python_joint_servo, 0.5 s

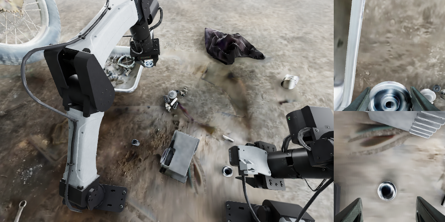R joints -2 56 39 -74 -30 -94, 123 -172 110, 0 50 -87, 100 3 2, 54. L joints -14 139 139 -83 -1 -24, 481 142 116, 11 -1 -99, 17 -98 3, 39. Camera 52 -2 562, 44 10 -89, 11 -99 -5
right.servo_j([-0.028, 0.984, 0.676, -1.284, -0.525, -1.638])
right.gripper.move(0.054)
left.servo_j([-0.237, 2.434, 2.427, -1.450, -0.017, -0.410])
left.gripper.move(0.039)

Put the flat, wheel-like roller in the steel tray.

left.servo_j([-0.062, 2.211, 2.134, -1.305, -0.021, -0.100])
left.gripper.move(0.029)
